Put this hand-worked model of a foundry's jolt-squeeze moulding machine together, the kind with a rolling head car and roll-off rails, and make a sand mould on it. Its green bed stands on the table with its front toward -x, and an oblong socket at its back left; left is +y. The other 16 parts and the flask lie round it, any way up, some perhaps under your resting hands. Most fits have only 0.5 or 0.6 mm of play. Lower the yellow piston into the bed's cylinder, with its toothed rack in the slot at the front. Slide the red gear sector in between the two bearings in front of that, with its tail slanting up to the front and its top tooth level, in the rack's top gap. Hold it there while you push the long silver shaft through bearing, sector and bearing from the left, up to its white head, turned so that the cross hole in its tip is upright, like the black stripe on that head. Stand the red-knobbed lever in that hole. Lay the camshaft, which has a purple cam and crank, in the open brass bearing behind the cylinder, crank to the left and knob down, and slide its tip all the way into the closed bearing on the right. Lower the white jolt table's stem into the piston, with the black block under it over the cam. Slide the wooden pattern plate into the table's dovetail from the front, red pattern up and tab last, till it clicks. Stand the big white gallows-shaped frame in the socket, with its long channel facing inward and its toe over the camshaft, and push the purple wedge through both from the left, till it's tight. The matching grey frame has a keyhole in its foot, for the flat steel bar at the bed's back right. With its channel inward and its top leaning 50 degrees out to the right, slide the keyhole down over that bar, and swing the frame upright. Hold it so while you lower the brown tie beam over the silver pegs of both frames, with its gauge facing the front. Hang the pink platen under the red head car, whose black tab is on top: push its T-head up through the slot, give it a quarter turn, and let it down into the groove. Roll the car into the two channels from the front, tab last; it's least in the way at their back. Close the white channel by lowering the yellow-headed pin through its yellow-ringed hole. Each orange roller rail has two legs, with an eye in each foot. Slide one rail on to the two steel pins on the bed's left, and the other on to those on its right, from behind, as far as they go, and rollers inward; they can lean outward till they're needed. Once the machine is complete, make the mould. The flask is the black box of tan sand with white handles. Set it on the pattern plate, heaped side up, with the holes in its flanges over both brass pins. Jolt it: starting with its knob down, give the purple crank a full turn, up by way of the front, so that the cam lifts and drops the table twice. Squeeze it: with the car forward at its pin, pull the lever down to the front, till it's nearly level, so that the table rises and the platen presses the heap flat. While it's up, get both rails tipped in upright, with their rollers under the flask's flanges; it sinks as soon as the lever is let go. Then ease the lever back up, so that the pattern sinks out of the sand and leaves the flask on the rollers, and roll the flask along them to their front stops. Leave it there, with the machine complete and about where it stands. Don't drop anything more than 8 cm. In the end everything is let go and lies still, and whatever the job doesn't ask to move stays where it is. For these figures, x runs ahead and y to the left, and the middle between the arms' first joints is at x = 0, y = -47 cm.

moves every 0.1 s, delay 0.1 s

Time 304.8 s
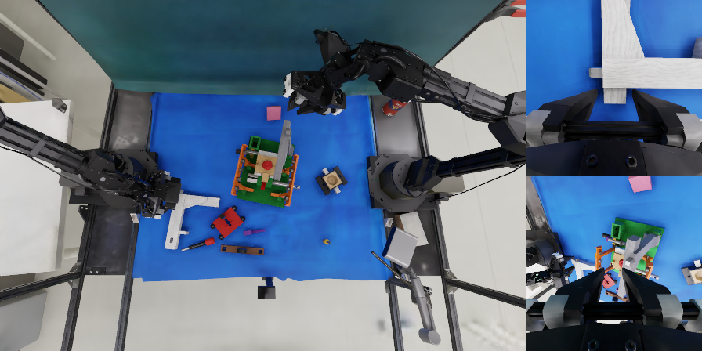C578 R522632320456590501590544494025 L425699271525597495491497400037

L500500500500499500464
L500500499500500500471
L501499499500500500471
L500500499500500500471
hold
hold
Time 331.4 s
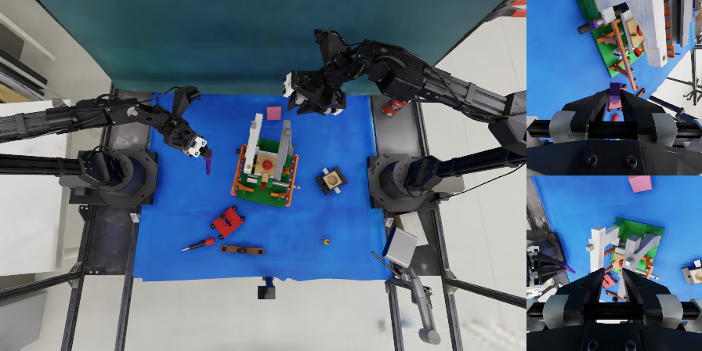C578 R522632320456590501590544494025 L464654300558579481570440461013

L496527542471451508490
L502535537468453511490
L508540533467454512490
L513547529467455513490
L517549528468456514490
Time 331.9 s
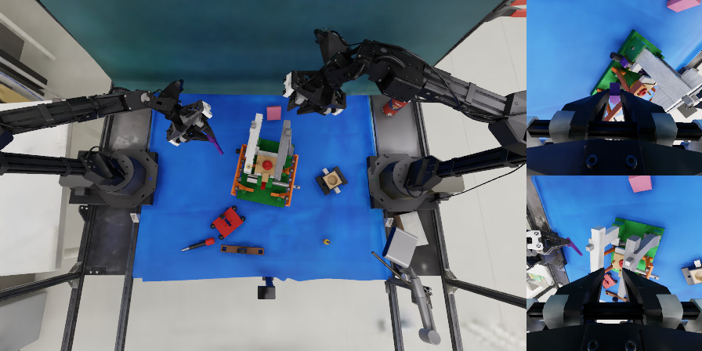C578 R522632320456590501590544494025 L465669318556582487572459556013

L516550525471458514490
L514551522473460513490
L517543515481471510490
L520537509487481507490
L519524503494491503490
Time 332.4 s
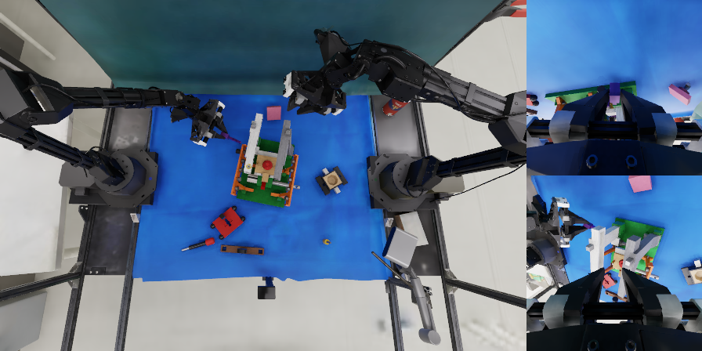C578 R522632320456590501590544494025 L472689326548586485534498594013

L517515498498497501490
L511508498
L506505499
L503503500
L502504499
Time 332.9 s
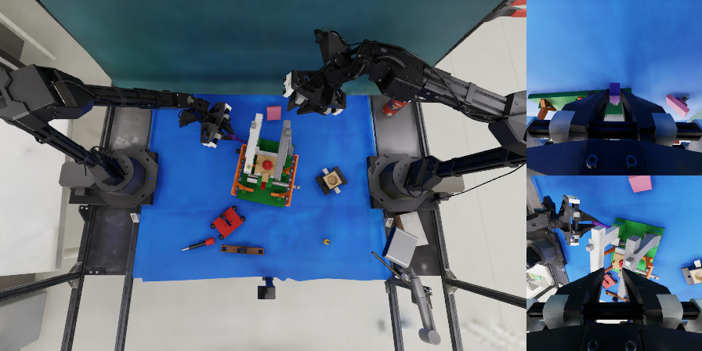C578 R522632320456590501590544494025 L475692326548586485532499595013

L502504499
L501503500
L501501500
hold
hold
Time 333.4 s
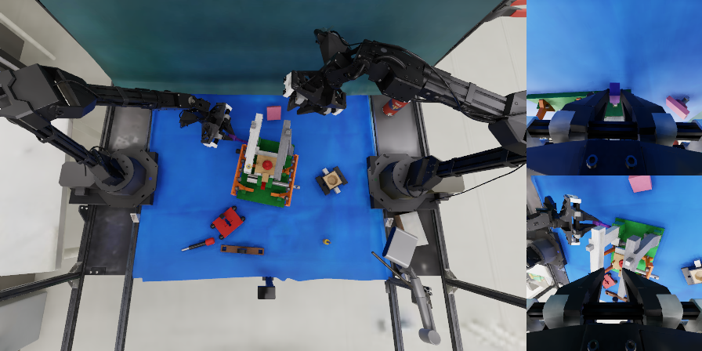C578 R522632320456590501590544494025 L476693326548586484531500595013

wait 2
L501500499
hold
L502500499
L502500500
L503500499
L503500500
L502500500
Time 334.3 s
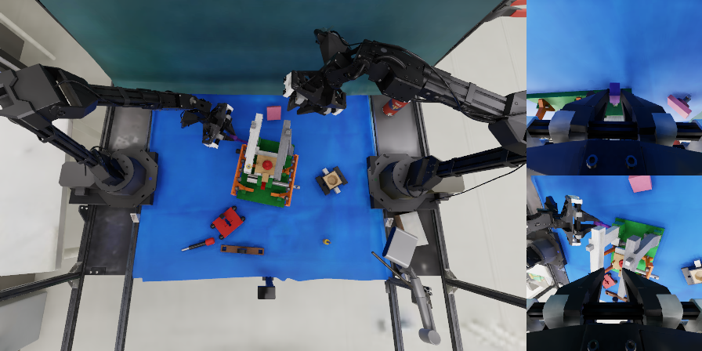C578 R522632320456590501590544494025 L477693325548586484532500595013

L502500499
hold
hold
hold
hold
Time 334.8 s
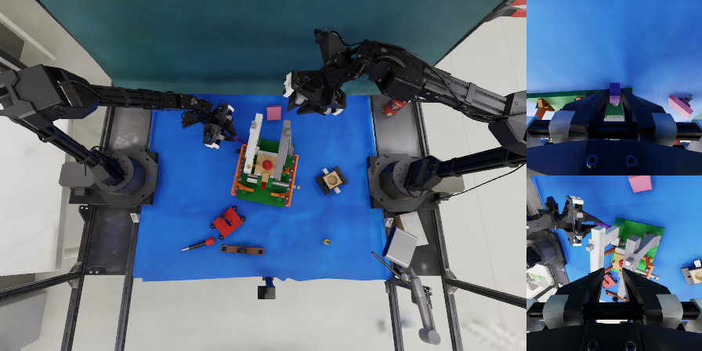C578 R522632320456590501590544494025 L477693325548586484532500595013

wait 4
L501500500
L501500500
L501500502
L502499502
L501500502
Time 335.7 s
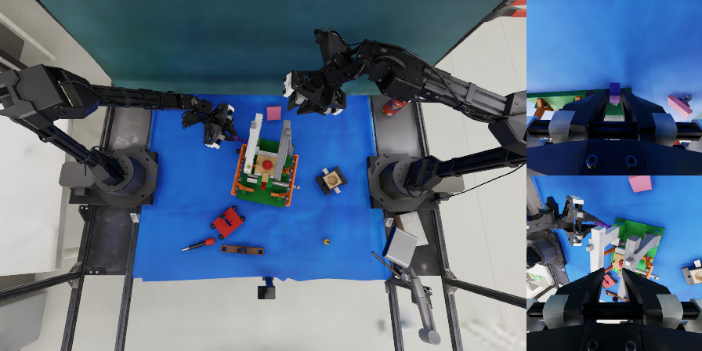C578 R522632320456590501590544494025 L478693325548586484532499595013

hold
L501500501
hold
L501500501
L502499501
L502500500
L502499501
hold
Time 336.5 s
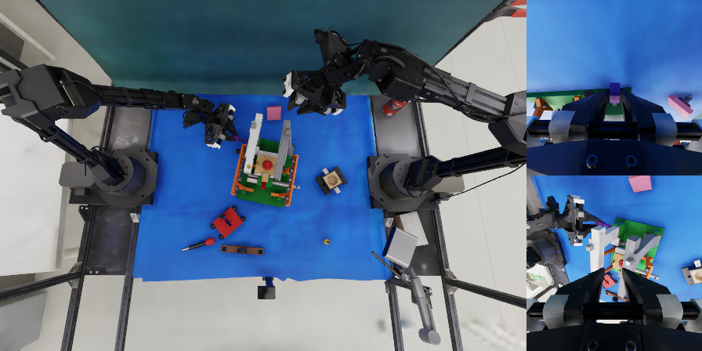C578 R522632320456590501590544494025 L478693325548586484532500595013

hold
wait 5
L500500500500498500490
hold
L499501499500497500490
L499500498500496500490
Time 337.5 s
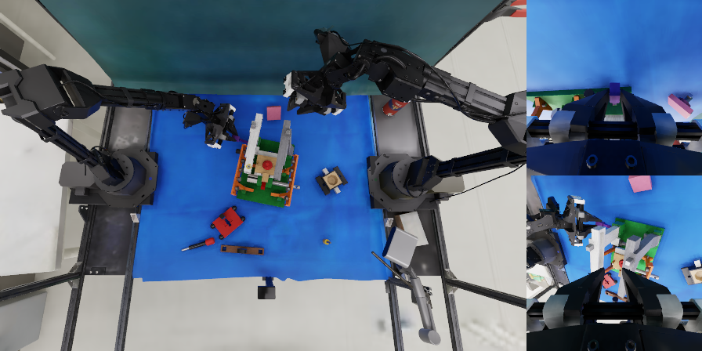C578 R522632320456590501590544494025 L479693325548586484531500595013

L499500498500494500490
L499500498500493500490
L498500497500493500490
L498499497500494499490
L497498498500494499490
